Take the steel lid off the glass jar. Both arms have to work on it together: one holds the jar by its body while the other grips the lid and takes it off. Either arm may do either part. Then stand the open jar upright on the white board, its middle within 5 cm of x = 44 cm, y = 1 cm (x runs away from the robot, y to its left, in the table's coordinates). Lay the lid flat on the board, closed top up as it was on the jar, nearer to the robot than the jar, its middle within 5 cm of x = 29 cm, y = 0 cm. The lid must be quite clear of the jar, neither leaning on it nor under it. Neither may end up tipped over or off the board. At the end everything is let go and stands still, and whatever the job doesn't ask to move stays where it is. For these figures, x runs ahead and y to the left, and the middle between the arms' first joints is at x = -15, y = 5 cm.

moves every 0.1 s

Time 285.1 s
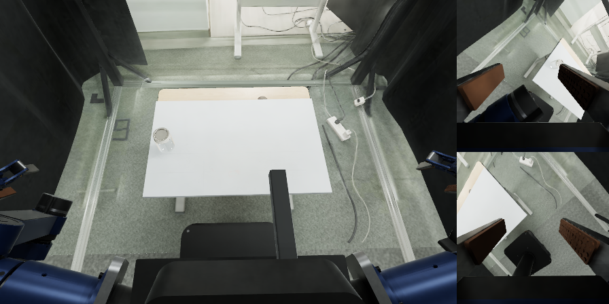C563 R628648312500596528575519436076 L370646307497584555572464560076

L499499501500499500500
L498497502501498501500
L501496504501496499500
L504495505500494498500
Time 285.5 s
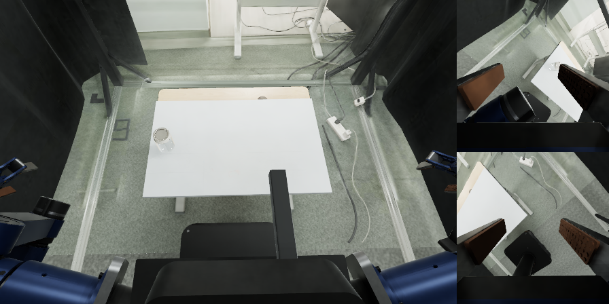C563 R628648312500596528575519436076 L369644309495582557567460563076

L516499508498492493500
L518507500495496493500
L522508501495494491500
L530511517497487486500
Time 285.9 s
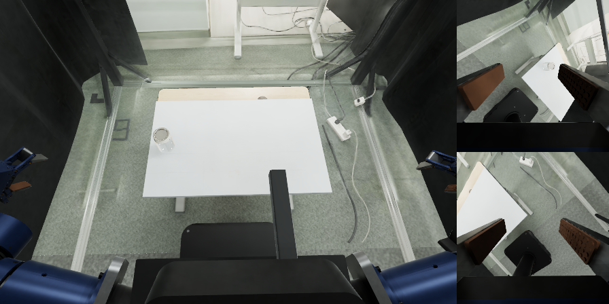C563 R628648312500596528575519436076 L378644314501583555552452571076

L529522522495484485500
L528533522494484484500
L529537523495485483500
L528544523494484482500
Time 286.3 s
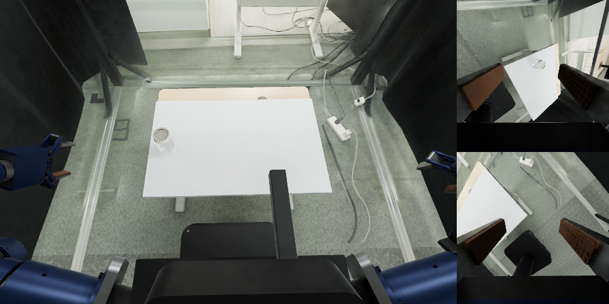C563 R628648312500596528575519436076 L390656328510583555519444581076

L528547525495484481500
L527554525496484479500
L527558526496484477500
L525562524496486475500
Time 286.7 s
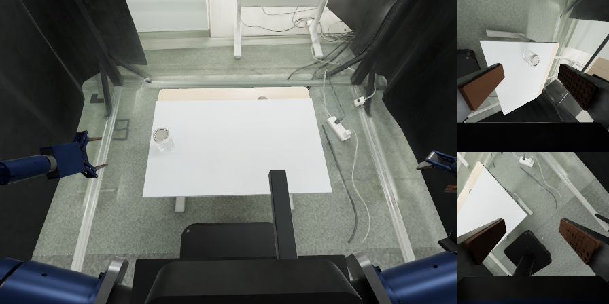C563 R628648312500596528575519436076 L400676343523578558479446581076

L525561526498487473500
L518565524497486471500
L517564525497487469500
L516562527498490468500
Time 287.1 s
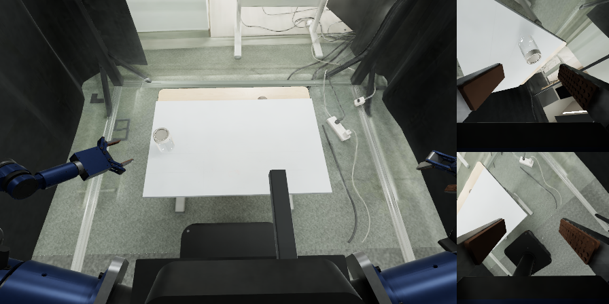C563 R628648312500596528575519436076 L406701357542563565441464572076

L514561529498491468500
L515560530498491468500
L517557532498492470500
L520545528498495480500
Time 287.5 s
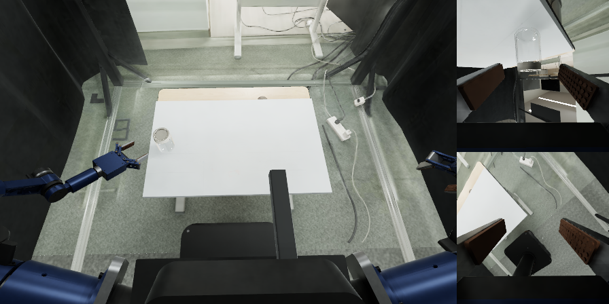C563 R628648312500596528575519436076 L410724371556541572423495563076

L522534524500497489500
L518518518500499495500
L515509510500501500500
L508502506
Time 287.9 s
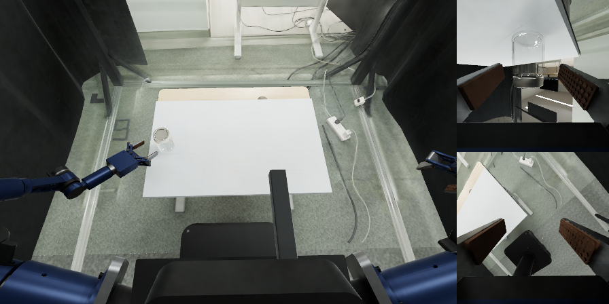C563 R628648312500596528575519436076 L416732378558538572422499563076

L504499502
L502498500
hold
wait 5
L503501503
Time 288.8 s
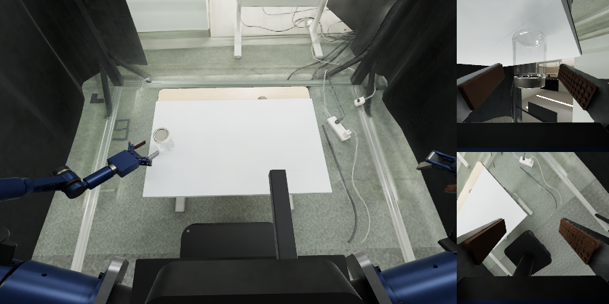C563 R628648312500596528575519436076 L417732378558538572422499563076

L507501506
L514502512
L520503518499500500500
L520506518
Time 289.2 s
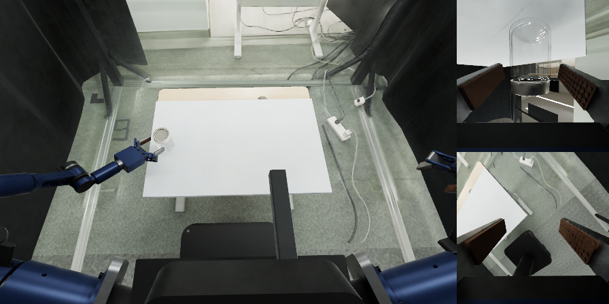C563 R628648312500596528575519436076 L422733384558539572422500562076

L516508516
L512510512
L509509509
L508510508
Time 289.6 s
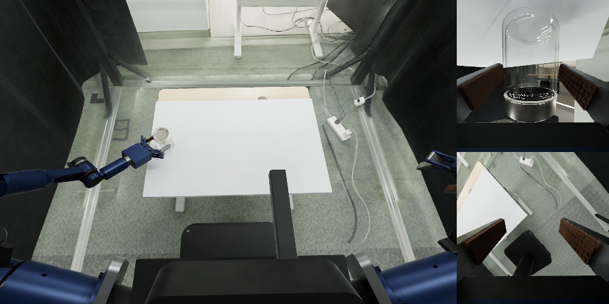C563 R628648312500596528575519436076 L426738389558539572422500562076

L508510508
L507508507
L506506505
L503503503500500499484
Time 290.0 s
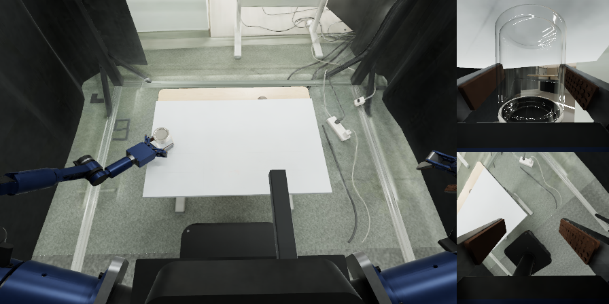C563 R628648312500596528575519436076 L429741392558538572422500562075

L502501501500500499484
L501501500500500500485
L500500500500500500485
L500500500500500500485
hold
R496502503 L500496500
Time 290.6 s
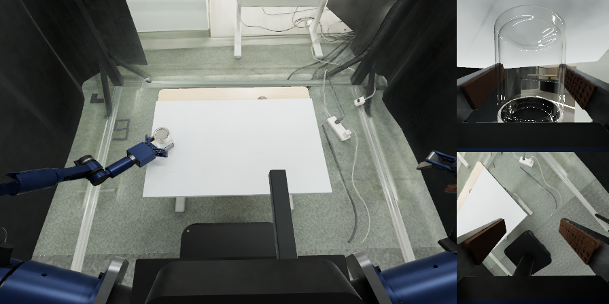C563 R628648312500596528574519436076 L429741392558538572422500562075

R492504507500501501500 L500492500
R483509514499503501500 L501483500
R476513520499504501500 L502475500
R468519526499505501500 L516473501
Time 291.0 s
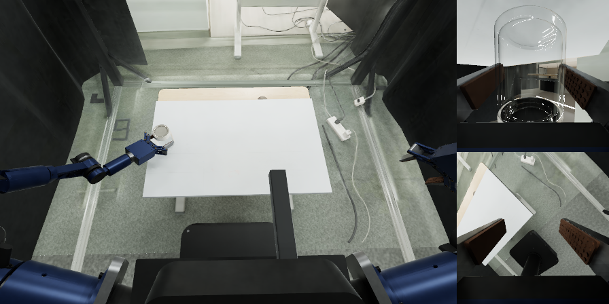C563 R618652320498596529570522432076 L431733392558539572422500562075

R460523532499506502500 L531475501
R457528533498506502500 L545485500502500501490
R457529533499506502500 L550497500504501503490
R455530534499505503500 L556502498504501504490
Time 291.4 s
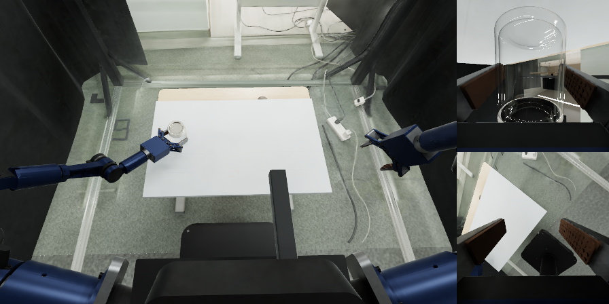C563 R599662335497596529560525424076 L449729393556538573422494563075

R454530534499505503500 L556502498505501506490
R454531533499505502500 L556502498506502507490
R453531534500506503500 L556502498507503508490
R453531534500506503500 L556502498508502508490
